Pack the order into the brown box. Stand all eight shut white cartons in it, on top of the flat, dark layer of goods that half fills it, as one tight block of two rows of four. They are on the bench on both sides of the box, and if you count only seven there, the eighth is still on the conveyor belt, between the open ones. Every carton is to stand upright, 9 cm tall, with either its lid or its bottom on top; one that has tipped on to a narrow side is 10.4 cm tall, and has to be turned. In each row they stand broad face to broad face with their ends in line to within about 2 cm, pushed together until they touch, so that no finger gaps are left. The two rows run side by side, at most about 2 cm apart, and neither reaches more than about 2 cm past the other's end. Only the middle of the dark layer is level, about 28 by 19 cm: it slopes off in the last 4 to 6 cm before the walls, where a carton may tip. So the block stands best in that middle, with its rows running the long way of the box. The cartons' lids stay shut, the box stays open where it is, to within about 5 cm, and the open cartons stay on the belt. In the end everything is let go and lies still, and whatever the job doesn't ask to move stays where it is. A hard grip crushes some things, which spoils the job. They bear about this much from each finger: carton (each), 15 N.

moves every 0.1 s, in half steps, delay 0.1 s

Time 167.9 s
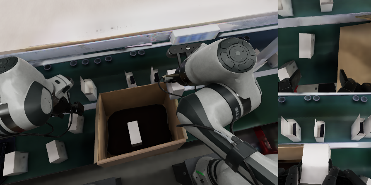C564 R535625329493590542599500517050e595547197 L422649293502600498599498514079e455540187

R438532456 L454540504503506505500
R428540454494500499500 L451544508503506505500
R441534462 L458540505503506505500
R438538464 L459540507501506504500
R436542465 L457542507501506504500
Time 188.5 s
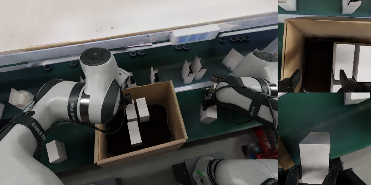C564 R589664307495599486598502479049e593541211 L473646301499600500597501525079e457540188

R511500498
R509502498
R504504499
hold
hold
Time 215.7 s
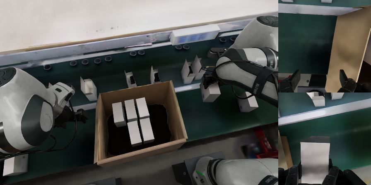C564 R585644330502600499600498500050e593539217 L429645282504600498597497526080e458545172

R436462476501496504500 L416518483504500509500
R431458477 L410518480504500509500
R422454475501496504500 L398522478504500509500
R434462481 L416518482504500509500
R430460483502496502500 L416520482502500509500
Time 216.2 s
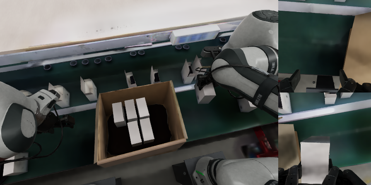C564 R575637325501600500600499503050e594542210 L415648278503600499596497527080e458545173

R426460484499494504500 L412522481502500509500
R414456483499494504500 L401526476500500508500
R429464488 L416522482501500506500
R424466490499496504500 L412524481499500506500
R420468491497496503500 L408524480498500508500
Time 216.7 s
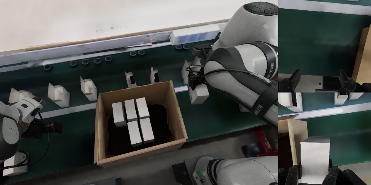C564 R563630321502600501600498506050e595543207 L402652273503600500596497528080e458544175

R408466488497494503500 L397526475498500508500
R422474493497496503500 L416522482498500508500
R417480496497496503500 L413522479498500508500
R411486497495496503500 L407522477498500508500
R398488496495494503500 L395522473498500508500
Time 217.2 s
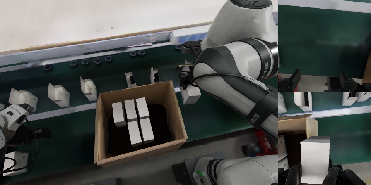C564 R551624319502600502600498509050e595543207 L390656267503600500596497529080e456542180

R414494500495496503500 L411516478499500506500
R413506497495494503500 L409516478499500506500
R409518494495494505500 L403516477496500507500
R399526492495494505500 L391520472496500507500
R415522498495496505500 L409516478496500507500
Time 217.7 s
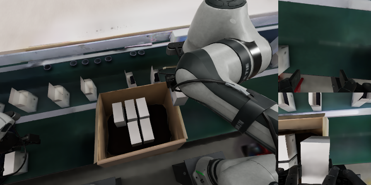C564 R538624316502600502599498512050e594541210 L377659262503600502595497531080e452540184

R420540501497496505500 L405518475497500505500
R424556502499496506500 L402518472494500507500
R422572499499494506500 L391520466494500507500
R434564500499496506500 L406518471494500507500
R443574498499496506500 L404518469495500505500
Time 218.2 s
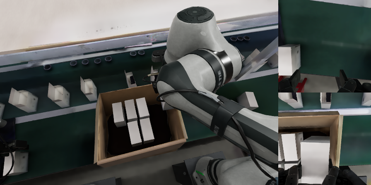C564 R527630314503600500599497516050e591540215 L364662256503600502595497532080e445538190

R449582497498496508500 L401520466494500507500
R452590496500496508500 L396520463494500507500
R458578497501496506500 L407518467494502507500
R466572499501496506500 L415518469494502507500
R471564500501498506500 L424514475495502505500
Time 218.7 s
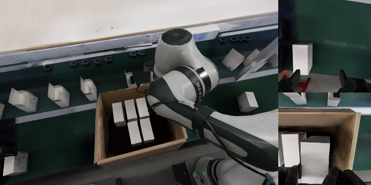C564 R522643312503600500598497519050e589539221 L352665250502600502594497534080e438537195

R475558503501498506500 L429512478495502505500
R477554503501498506500 L434510481497502505500
R479546504501498506500 L440510485497500505500
R479540502501498506500 L448510486
R481536502501498506500 L453508490
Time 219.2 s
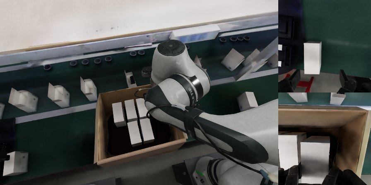C564 R520651312503600500598498520050e587538225 L344667245502600501594498534080e434537199

R481534502 L457508493
R481534502 L457506493
R481534502 L457506493
R481528502 L462506496
R483522502 L467504499
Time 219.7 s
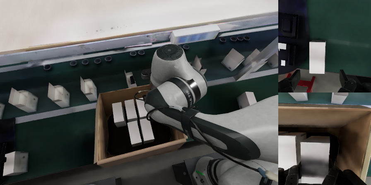C564 R520654312502600500598498521050e586538226 L341668243502600500594498534080e431538201

R483518504 L471504502
R483516504 L473504502
R483514504 L475502503
R483514502 L475502501
R487512501 L479502502
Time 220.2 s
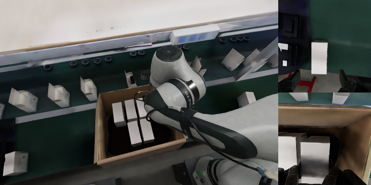C564 R519656312502600500598498521050e586538227 L339668243501600500594499534080e430538202

R492510500 L485502501
R497504503 L494502501
hold
R503498505
hold
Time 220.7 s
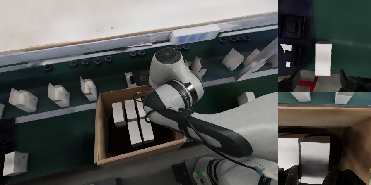C564 R518657312500600500598500521050e585538228 L336669243500600500594500534080e429538203

hold
hold
hold
R498506500 L502528500
R498514502 L504558501
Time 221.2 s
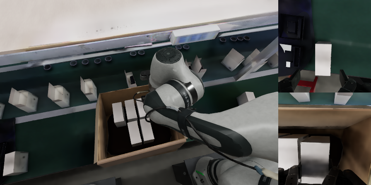C564 R518657312500600500598500521050e585538228 L336669243500600500594500533080e428538204

R497522503 L504588501500502500500
R500522502 L507580497
R502526502 L507586497
R502528502 L506588499
R502528502 L508582502
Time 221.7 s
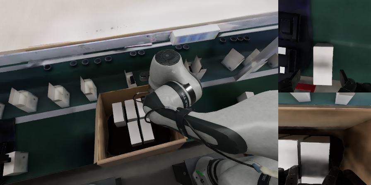C564 R517660313499600500598501521050e584538230 L336682244500600500594500533080e421540211

R502530502 L508576502
R502532502 L508568502
R504530501 L506550501
R504526501 L506536501
R506520501501498496507 L504520501500502500469
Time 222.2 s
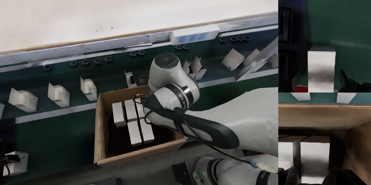C564 R517665313499600499598502521050e583538233 L337694243500600500594500533080e414543218

R505512503501498496507 L504508501500502500469
R505508503501498496505 L504502501500502500472
R505506503 L503500503500502500481
R505506503 L503500503500502500490
R505506503
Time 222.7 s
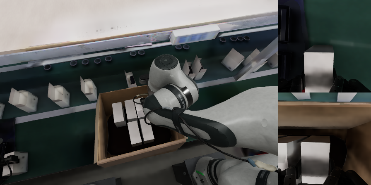C564 R517666312499600499598501521057e583538234 L337695243500600500595500532049e413544219

R505504503
R503504503
hold
hold
hold
